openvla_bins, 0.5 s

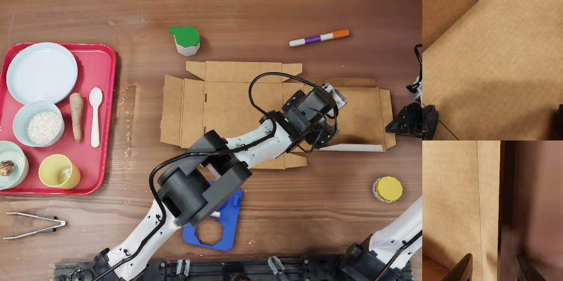R 460 -27 929, -47 24 85, 88 17 44, 31. L 269 -62 945, 54 -19 82, 62 75 -23, 90. Camera 905, -1 -29 -96

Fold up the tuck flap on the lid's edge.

130 129 131 128 128 128 77 128 128 128 128 128 128 242
